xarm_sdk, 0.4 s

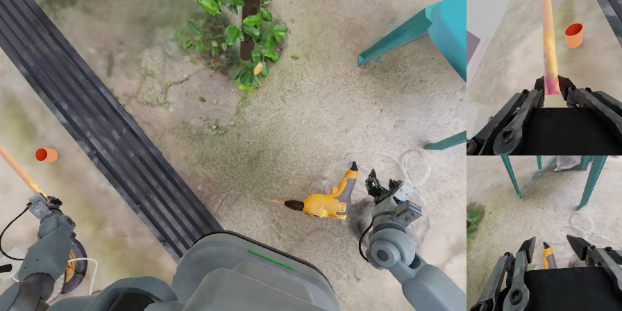R 419 -247 235, 65 -2 -76, -19 -97 -14, 66. L -97 913 148, 2 77 -64, 83 -37 -41, 25. Camera 281 95 1189, 4 14 -99, 34 -93 -12
right.set_servo_cartesian([418.8, -246.8, 235.0, -169.6, -39.7, -17.8])
right.set_gripper_position(549)
left.set_servo_cartesian([-97.5, 912.8, 148.5, -147.4, -40.2, 43.5])
left.set_gripper_position(211)

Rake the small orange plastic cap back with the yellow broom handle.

right.set_gripper_position(552)
left.set_servo_cartesian([-96.9, 916.1, 101.5, -146.6, -33.3, 43.1])
left.set_gripper_position(0)
